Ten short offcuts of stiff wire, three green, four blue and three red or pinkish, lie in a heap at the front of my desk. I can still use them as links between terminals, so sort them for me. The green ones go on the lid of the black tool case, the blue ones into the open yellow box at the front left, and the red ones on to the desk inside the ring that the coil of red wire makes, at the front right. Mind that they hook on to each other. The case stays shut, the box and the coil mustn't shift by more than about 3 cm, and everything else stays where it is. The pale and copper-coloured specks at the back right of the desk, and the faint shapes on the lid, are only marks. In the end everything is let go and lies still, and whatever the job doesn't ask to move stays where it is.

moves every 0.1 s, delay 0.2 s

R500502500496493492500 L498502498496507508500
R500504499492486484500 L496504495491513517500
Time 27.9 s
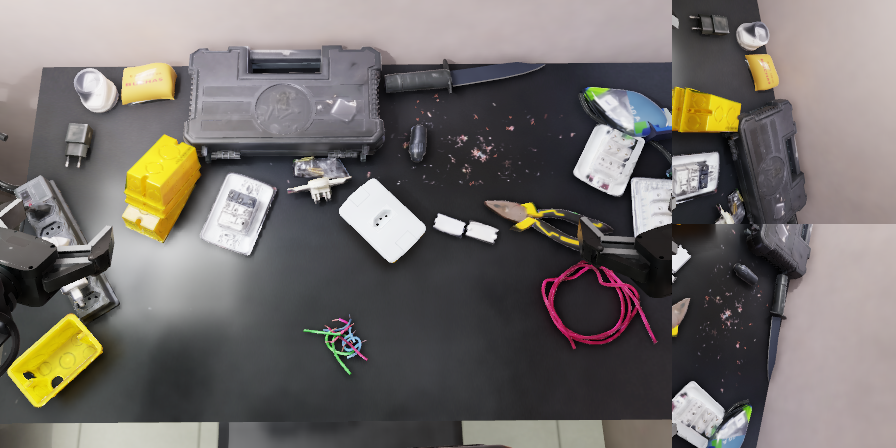C572 R579660310479559578596499527107e576649193 L420661308526558577595498470107e414647190

R500505500491483481500 L495504495490517520500
R499505500491482481500 L497504495490519518500
R500505499490480482500 L495506494490519517500
R500506499490480484500 L494506493489519516500
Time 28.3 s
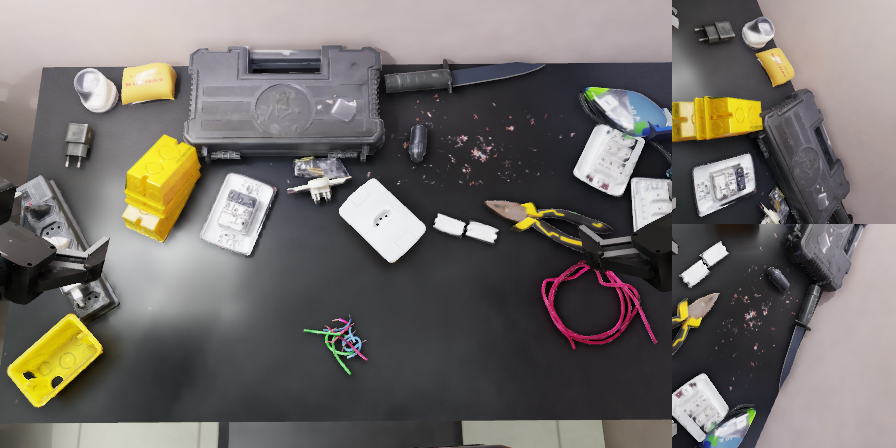C572 R579661309479572566588484545107e595641198 L418662306525571566587514452107e396638195

R501506500490480485500 L495506493489520515500
R500506499490479486500 L494506494489521515500
R502505500491478487500 L493506493489522513500
R501506499490478488500 L493506494489522512500
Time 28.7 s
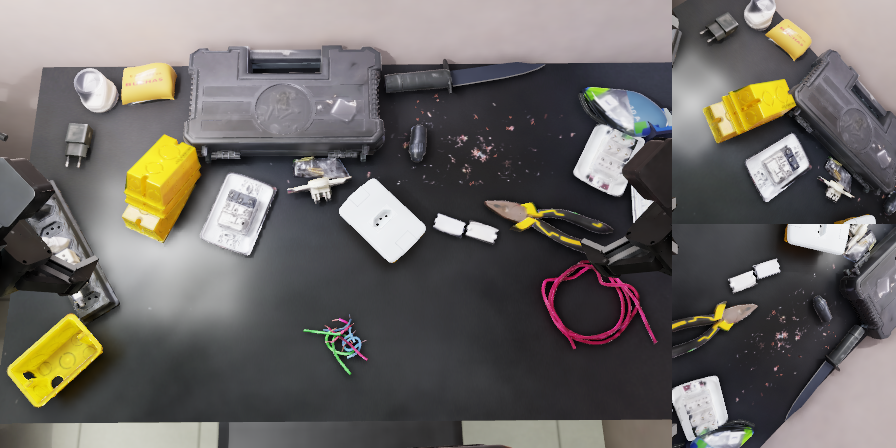C572 R579664309479585548566476571107e614626209 L416663304524585547565522427107e378620205

R502506499490478489500 L492506494489522511500
R502505500490477490500 L493505494489523510500
R503505500489477491500 L492506494489523508500
R504504500490477493500 L492505494489523507500
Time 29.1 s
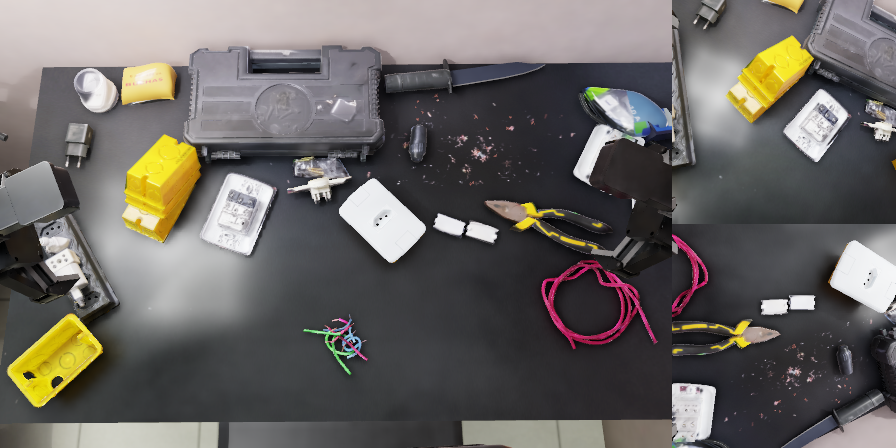C572 R578666308480593531539478590107e624610218 L415665301522594528537518409107e370604213

R504503502490477495500 L492505494489523505500
R503504501490477496500 L493505495489523504500
R501504503490476498500 L492505496488523503500
R500503502490476499500 L492505494487524501500
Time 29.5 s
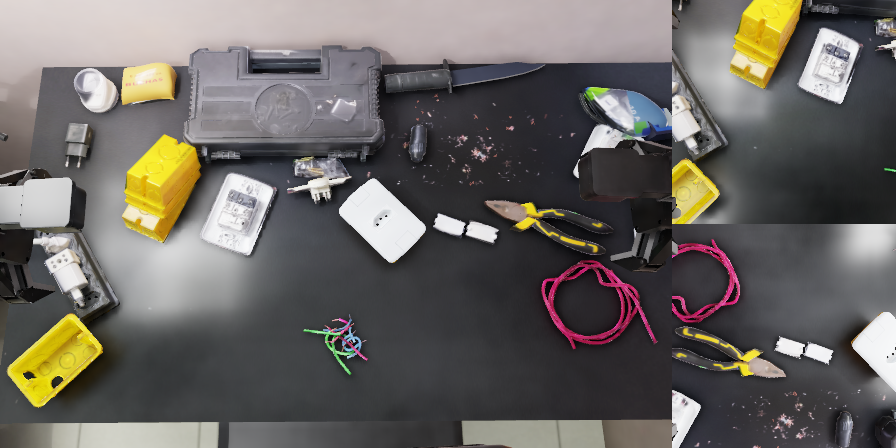C572 R579668306483598505498494600107e626602229 L412667299518598503498503400107e367591224

R500503503490477500500 L491505494488523500500
R500503503489477501500 L492505494487523499500
R500502504494488501500 L495504497492513500500
R499501504e500496506 L496502501498503501500
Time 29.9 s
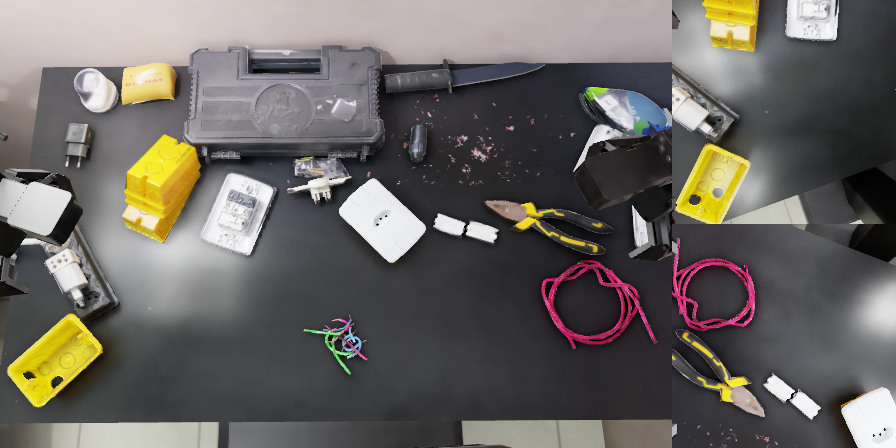C572 R580670305486598483463511592107e623608236 L410669296515597479463486408107e369580236

R500500501e503493501
hold
hold
hold
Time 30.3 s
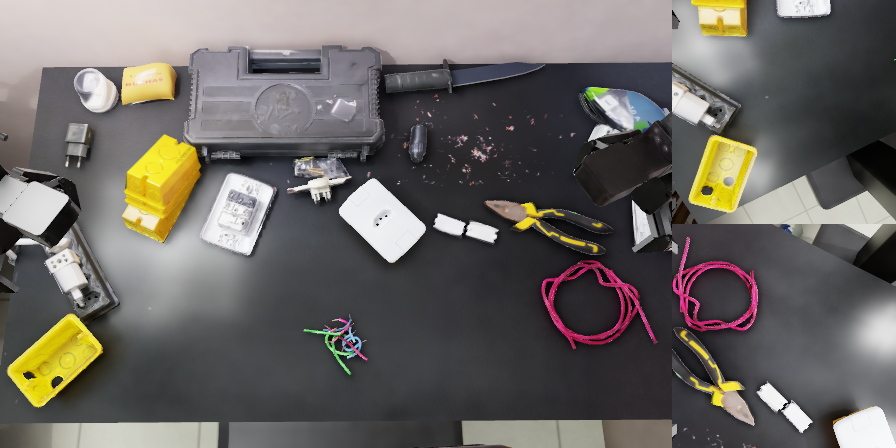C572 R579670306487597480457513589107e621610239 L409669296512596474456482412107e371576241

hold
L512506497502497502460
L525511494503495503460
L540516489503496503460
L547519488503496503460
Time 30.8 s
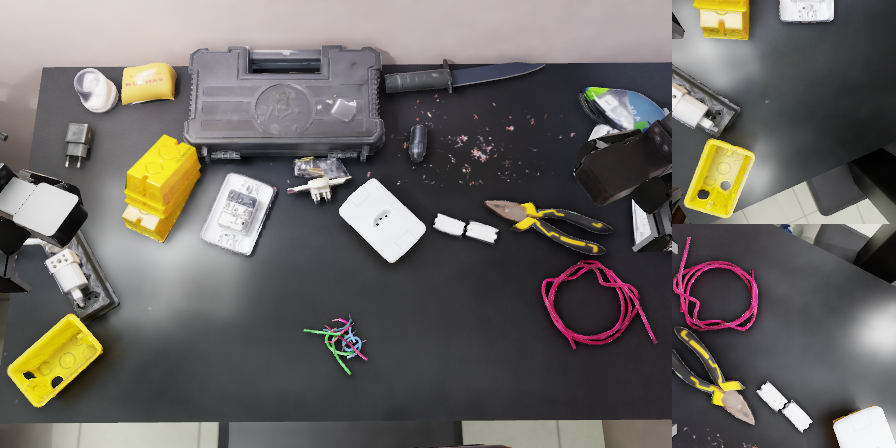C572 R579670306487597480457513589107e621610239 L410670296512596476459483410099e371576241

L553521485502497503460
L555522484502497503462
L556523484503497503477
L555523484503497503490
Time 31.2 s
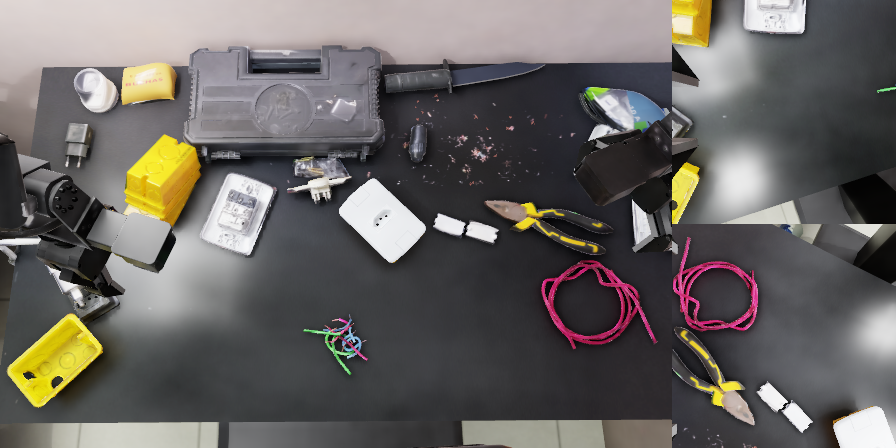C572 R579670306487597480457513589107e621610239 L428678293509598483468486406039e375574252

L556522484502497502500
L557522485503497502500
L558521485503497502500
L558520485503496501500
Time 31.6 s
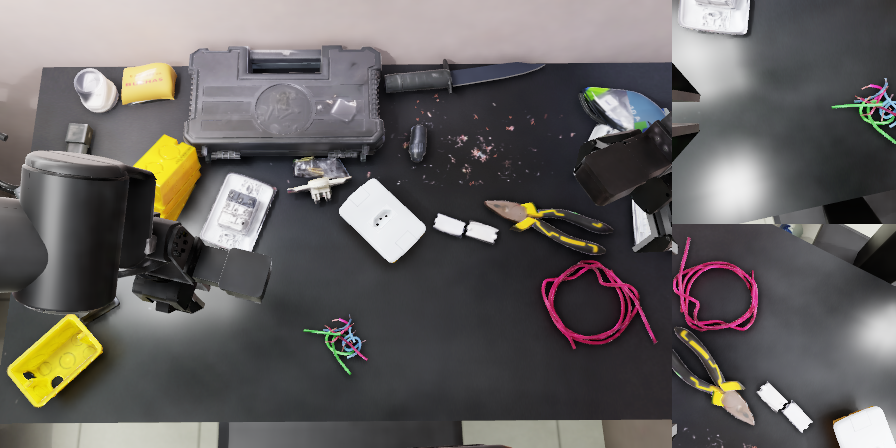C572 R579670306487597480457513589107e621610239 L452688286505599490476491403017e391582272

L552517487503496501500
L547515487503496501500
L537511491503495501500
L529508492503495501500e533520507
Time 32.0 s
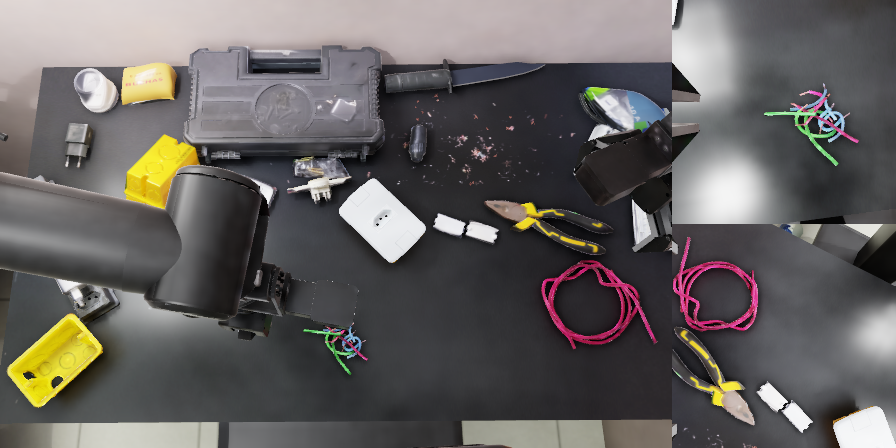C572 R579670306487597480457513589107e621610239 L471695281503600495482495402017e407598283

L516504496502497501500e520504507
L505502501
L499501502
hold
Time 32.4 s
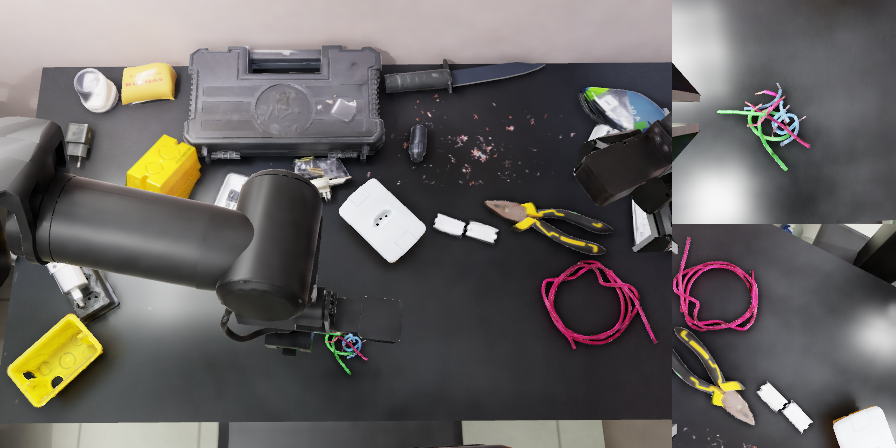C572 R579670306487597480457513589107e621610239 L483699278502600500488500401017e420608285

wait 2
L504511499
L509522499
L508529495e515504503
L504530496e513502503
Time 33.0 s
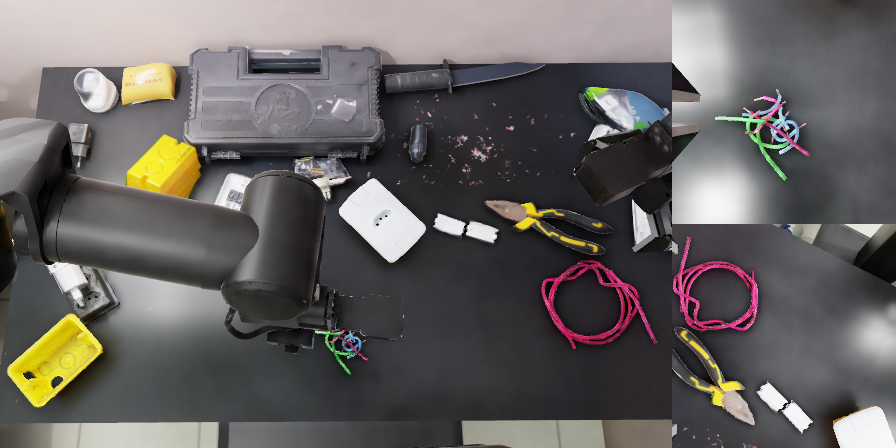C572 R579670306487597480457513589107e621610239 L484702279501600501488501401017e421609285

L498524500
L498518499
L500511498
L500507498
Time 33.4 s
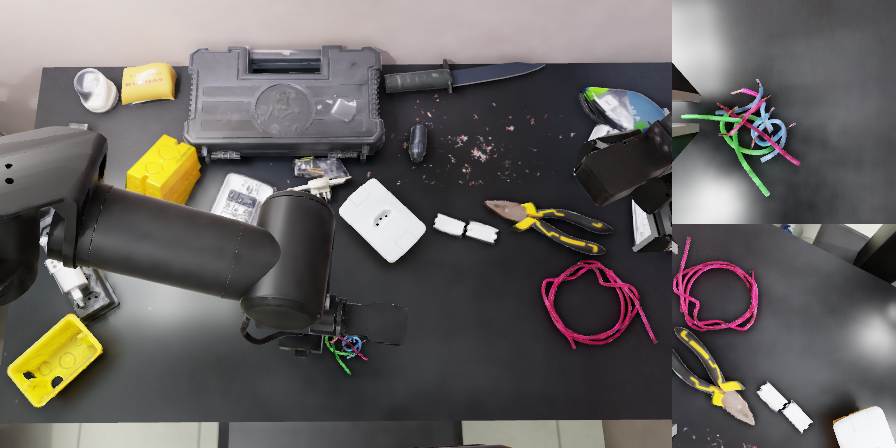C572 R579670306487597480457513589107e621610239 L485712278501600500488501401017e426611286

L501504499499500500483
L500502498499500500483
L500500499500500500492
hold
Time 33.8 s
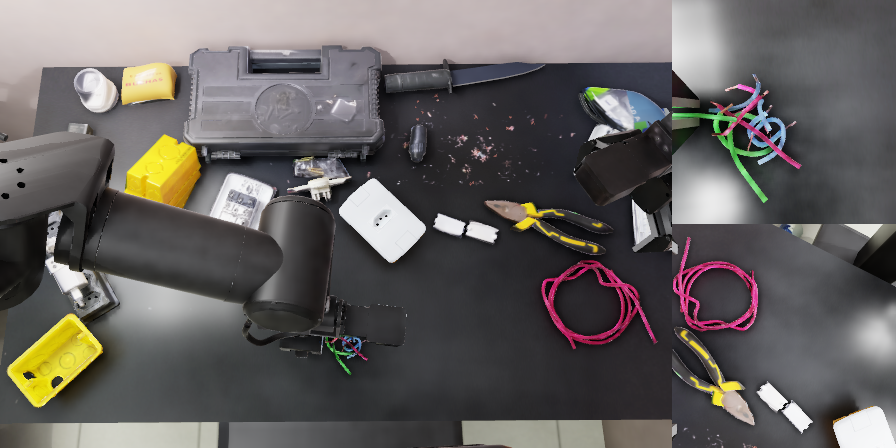C572 R579670306487597480457513589107e621610239 L485714278501600500488500401005e426612285

hold
hold
L500493499
L500485499
L501472502
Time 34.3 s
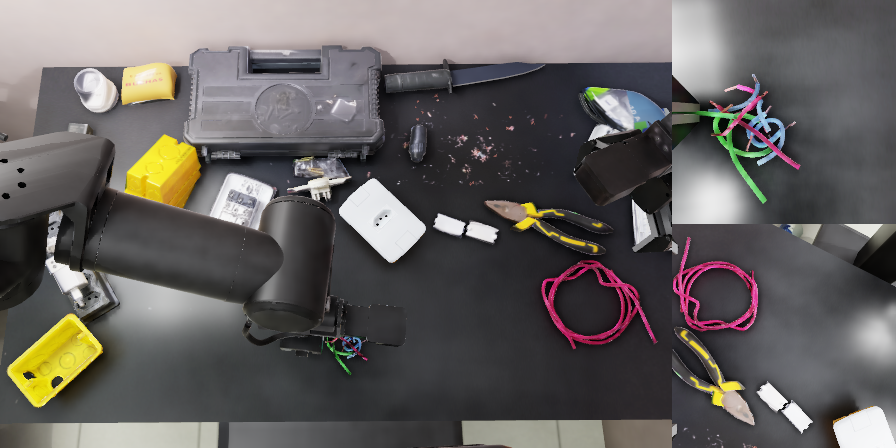C572 R579670306487597480457513589107e621610239 L485714277500600499488499401002e426612285

L501463503
L502459511e496466510
L500459517e497458511
L496470533
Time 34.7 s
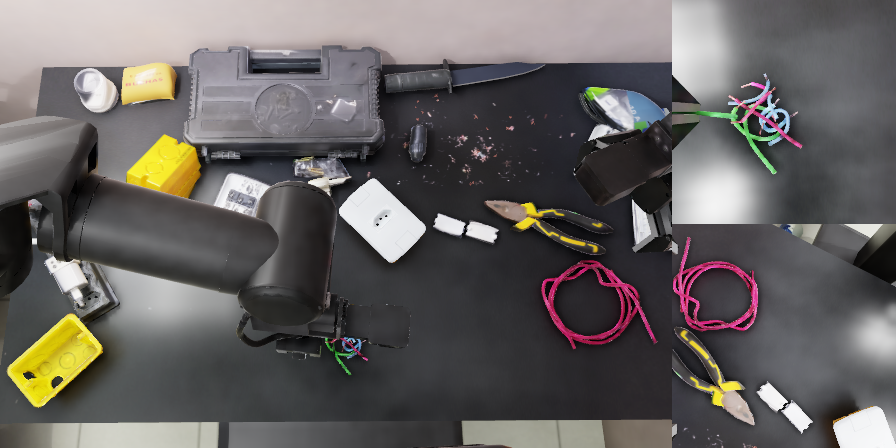C572 R579670306487597480457513589107e621610239 L485705276500600499488499401002e425609286

L495481541
L493489543
L493493539
L495497522
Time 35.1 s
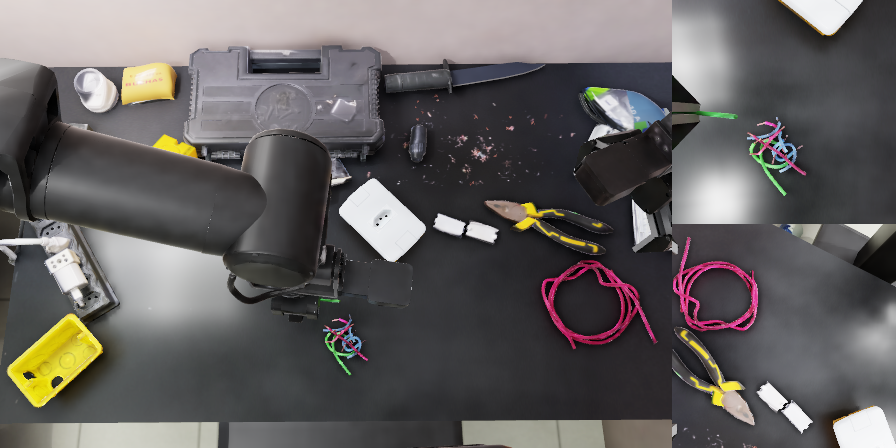C572 R579670306487597480457513589107e621610239 L485692289501600499487499401002e424594290

L497499508
hold
hold
hold
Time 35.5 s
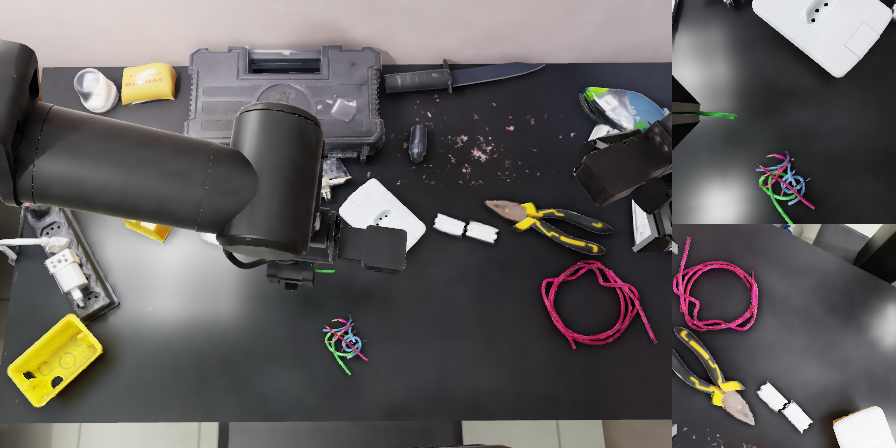C572 R579670306487597480457513589107e621610239 L483691296501600499488500401002e423590290

R491504495503488502460 L492498515
R482508490505477503460 L484496528500498499499
R472513483505474503460 L475494544501496500499
R465516480506473504460 L471494550501497501499
R459518476505472504460e495507504 L468494554501497501499
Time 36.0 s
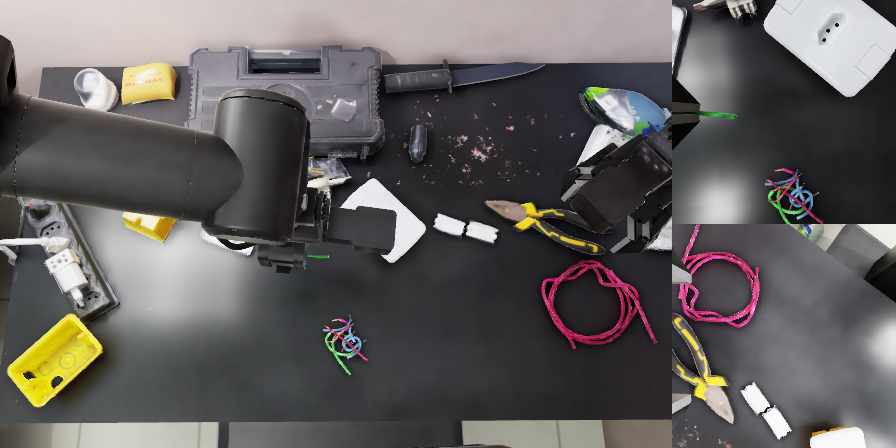C572 R576671305488598482442508581079e621610239 L481690301502600499488499401002e421588290

R458519475504473503462e493509507 L467495554501497501499
R456518476505473502478 L467497555501497501499
R455517476505472502490 L468498554501497500499
R455517475504472503500 L467499554501496501499
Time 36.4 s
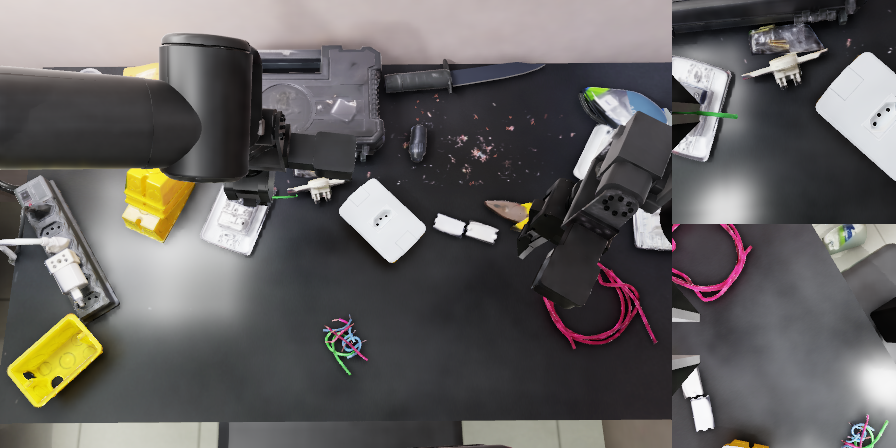C572 R559679295491599486413499549022e618614241 L469688324501600499492499400002e418582289

R456517475504473502500 L468500554501496501499
R455517475504473501500 L471504551501497501499
R454517475504472502500 L471507548
R455516475504472502500e473516521 L480517533500497500499
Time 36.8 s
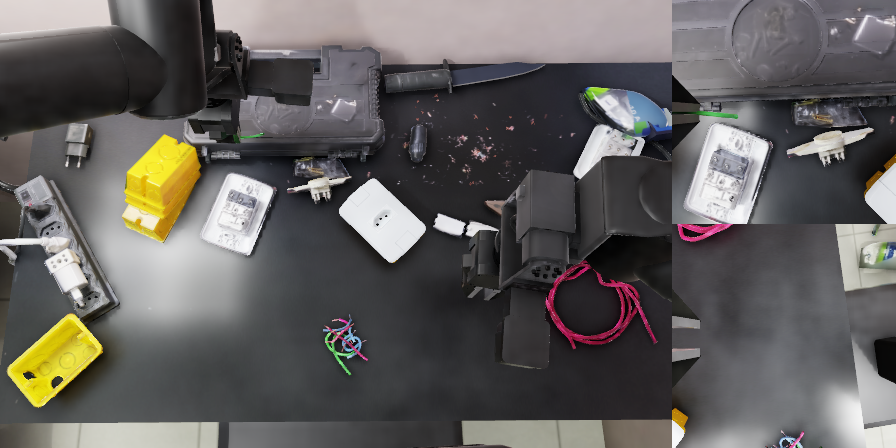C572 R542686286494599490401495511016e611623246 L457688347502600499496499400002e420584290

R456516476504472501500e470514523 L487526520500496500499
R458515477504472500500 L496526506
R458514477503472500500 L500521501
R464512480503472499500 L502510500500500500514
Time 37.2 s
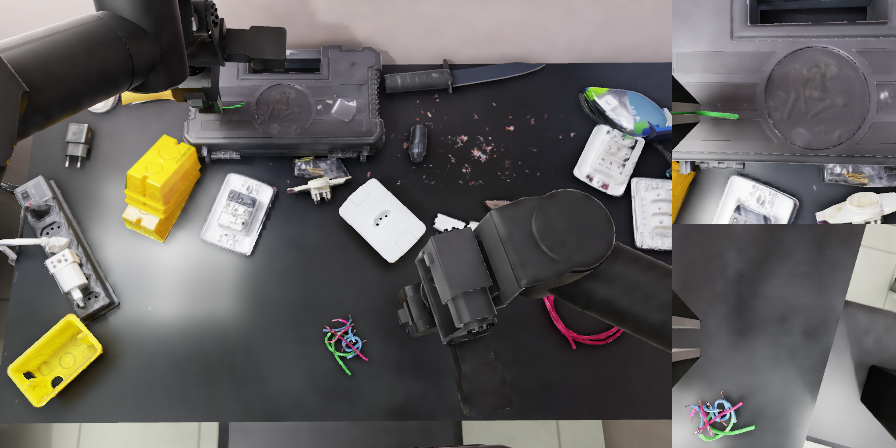C572 R523693277496600494405495469016e599630254 L449695359501600499500499400002e426593291

R468510484503473499500e464502526 L502503500500500500511
R475508488503473499500e467495528 L502491501501500500507e493497499
R482506492504472498500 L501482501e489491499
R490503497503484498500 L502473501
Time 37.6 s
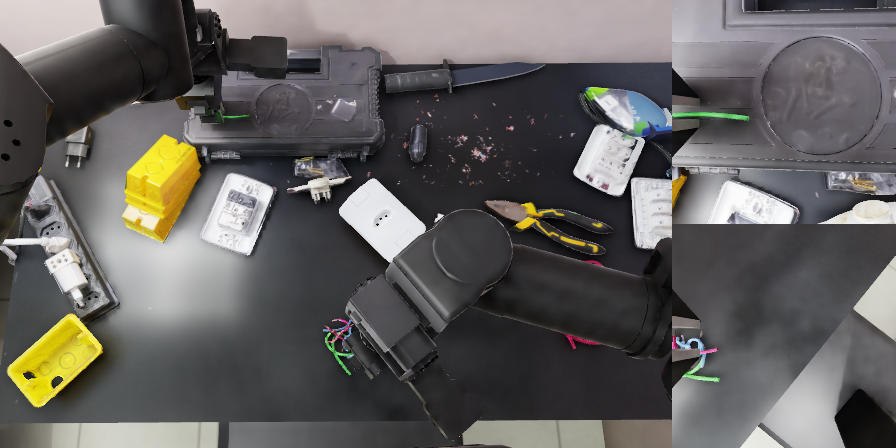C572 R509698269498600497425497434016e585634262 L449699359501600499500499400010e428597290

R496501500501496500500 L501468503
Re500494505 L501479502
Re500495505 L501492501
hold
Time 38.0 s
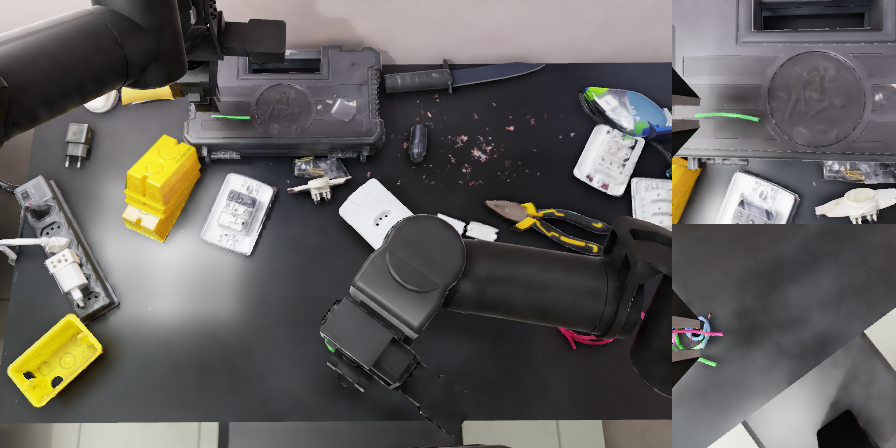C572 R505699267500600500439500421016e578633268 L450689359501600500500500400011e424591290

hold
hold
hold
hold
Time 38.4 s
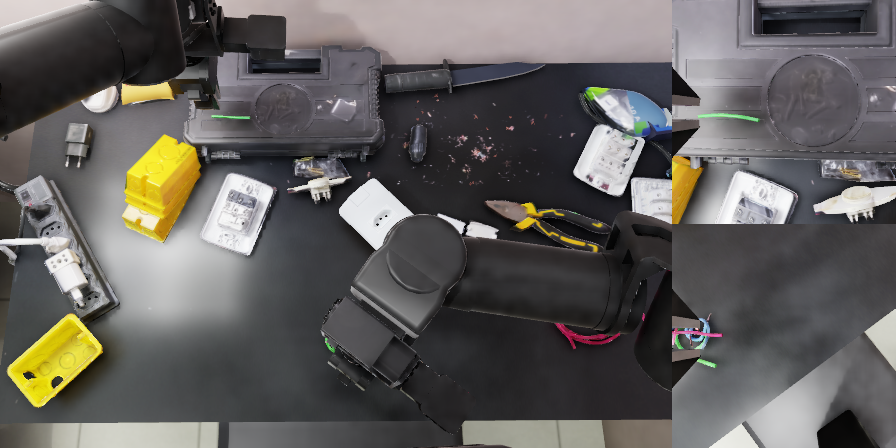C572 R506699268500600500439500421016e579632268 L450688359501600500500500400011e423590290

R503512498
R507524497
R508530496
R506530497
R503524498
R500517498
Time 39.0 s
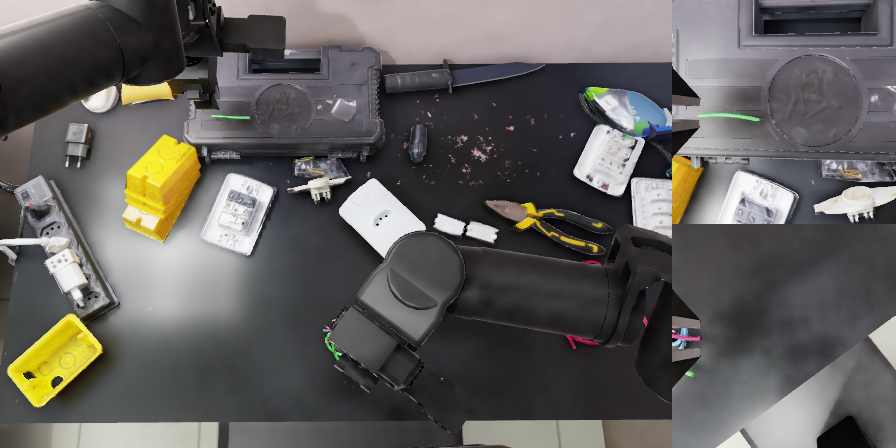C572 R508708267500600501439501421016e579634266 L450688359501600500500500400011e423590290

R499510498
R499507498
R499504499499501500484
R499501499499501500484
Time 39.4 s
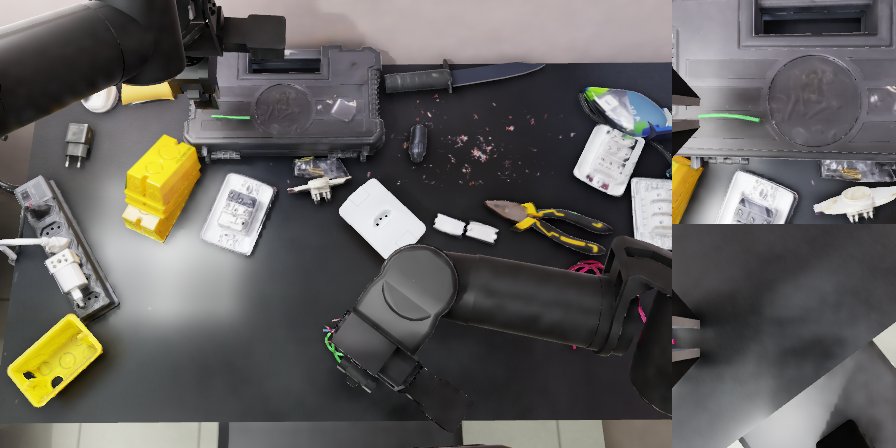C572 R508714267500600501439501421016e579636264 L450688359501600500500500400011e423590290

R500501499500500500493
hold
hold
hold
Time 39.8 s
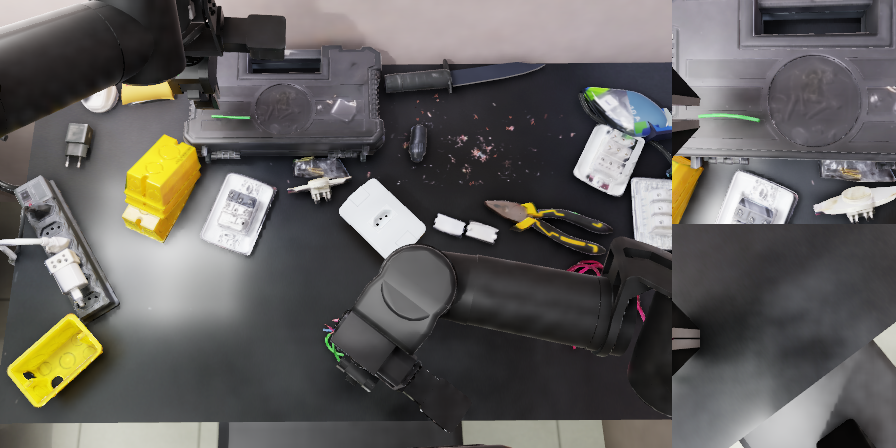C572 R508715267500600500438500421002e578637264 L450688359501600500500500400011e423590290

R503498496
R507497493
R512497490
R514498489
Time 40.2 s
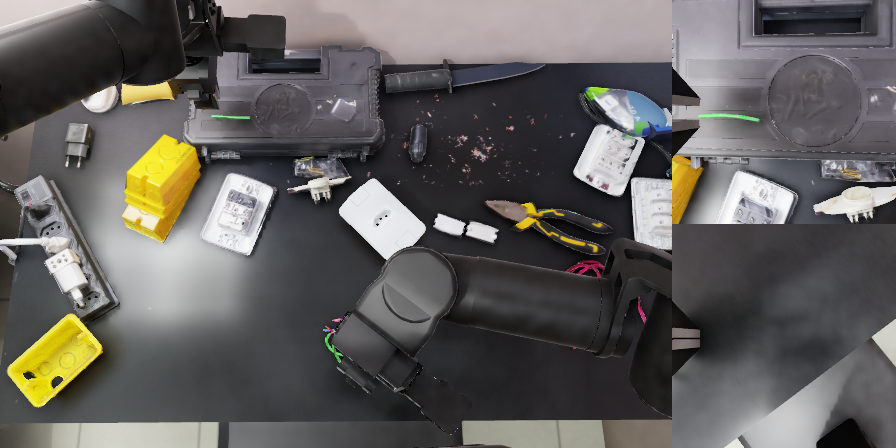C572 R508715267500600501438500421002e579637263 L450688359501600500500500400011e423590290

R515498488
R515498489
R509486493
R503474498
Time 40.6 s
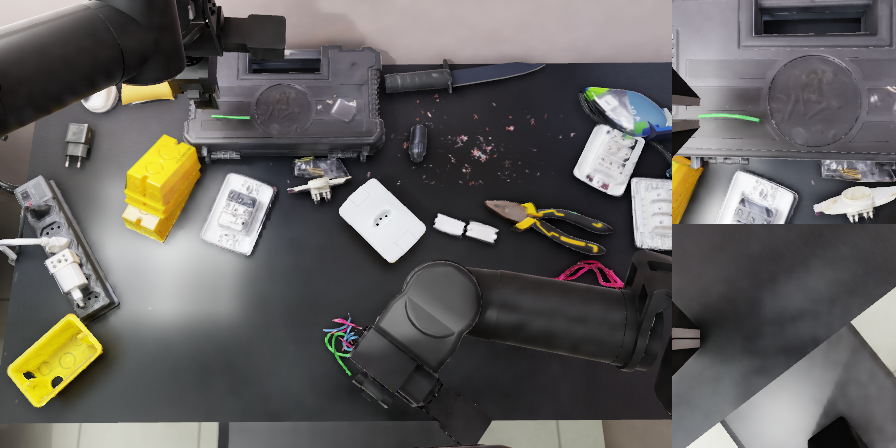C572 R514714262500600500438500421002e585636261 L450688359501600500500500400011e423590290

R504464503
R510459507
R524469513
R535481518
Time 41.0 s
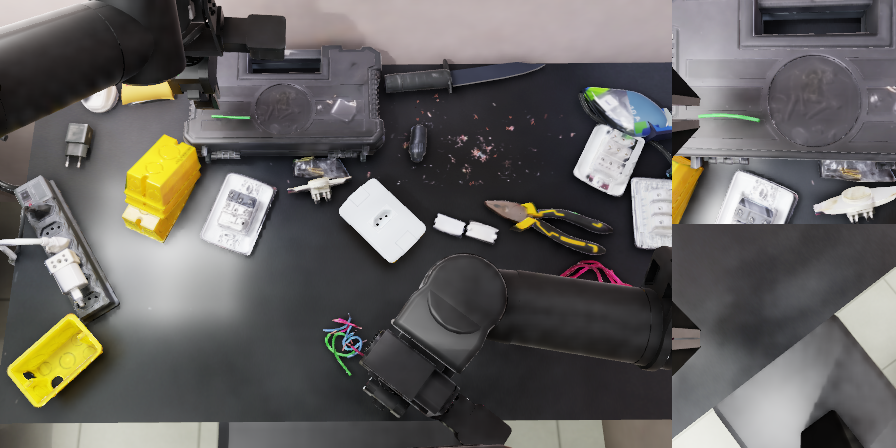C572 R517703260500600499438499421002e590633261 L450688359501600500500500400011e423590290

R538490517
R534492515
R519496509
R506498505
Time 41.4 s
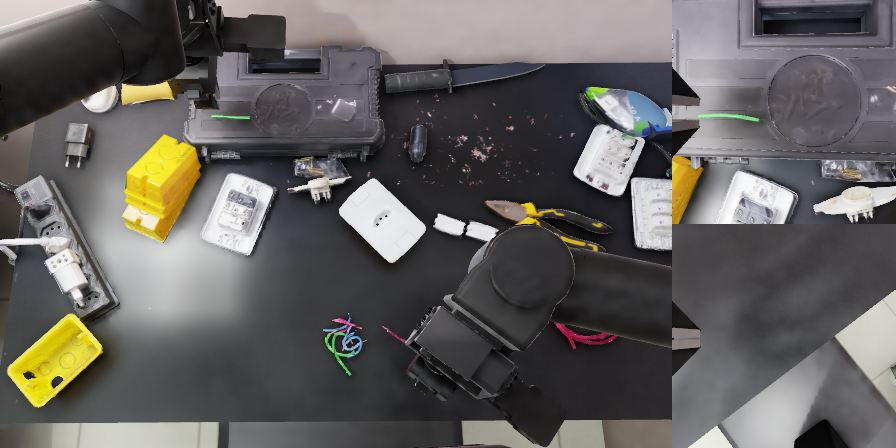C572 R530696265500600499438500421002e600625260 L450688359501600500500500400011e423590290

hold
hold
R515500506500493500499 L507500489500497500507
R531500511500487500499 L513501477500495500507
R547500519501486499499 L522501463499495500500
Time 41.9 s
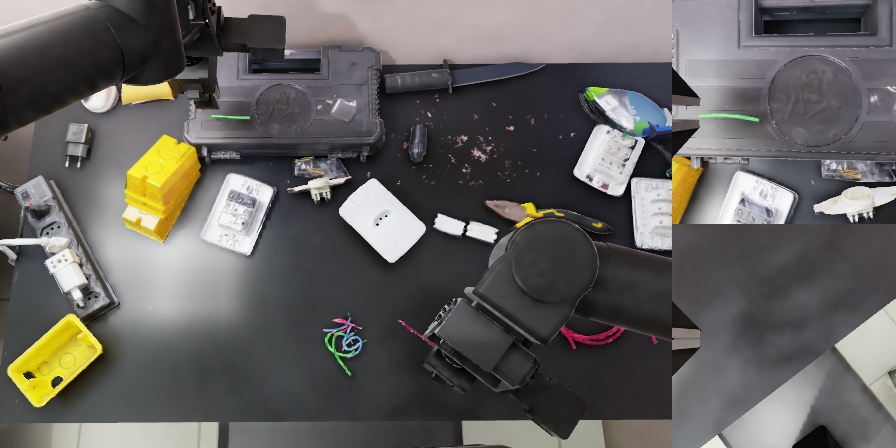C572 R534695266500600500440500420002e603622258 L450688358501600500501500400012e423590290

R554501521501485499499 L526501455499494500500
R557501520500485500499e533465481 L531501450500495499500
R560500520500484500499e539445482 L532502449500495499500
R570499524500481499499e542433475 L532502447499495499500
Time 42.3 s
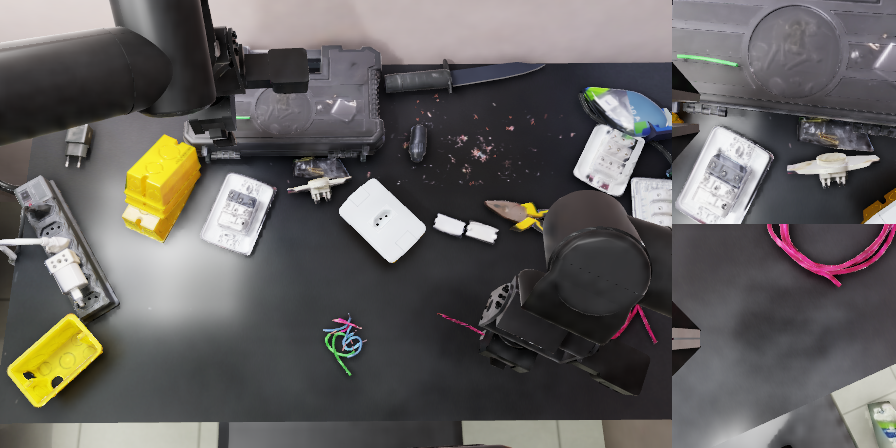C572 R551697273500600500457500410002e611616254 L458689343500600500511500401017e418587289

R580497526500477499499e542432463 L532503447499495499500
R587495525499474499499e539439451 L532503447499495499500
R592495522498472499499e534448442 L532503447499495499500
R594502517497471498499e527462444 L532504447499494499500
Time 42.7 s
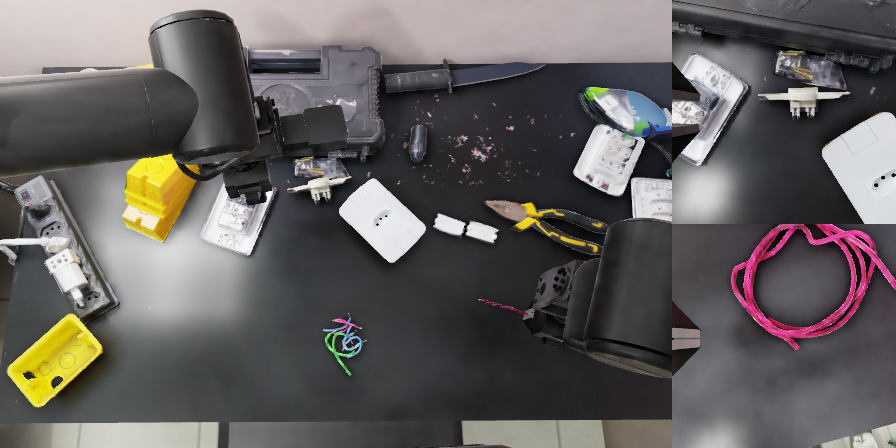C572 R568699281499600503470503405002e620603248 L469690321500600501521501402017e416592288

R595510512496471496499e518475453 L533505447499494499500
R573525502495475495499e507486481 L534507446498494498500e512513501
R543535497497481496499e498492512 L532509447498494498500e513502504
R515528500499488498499 L524512451500495501500
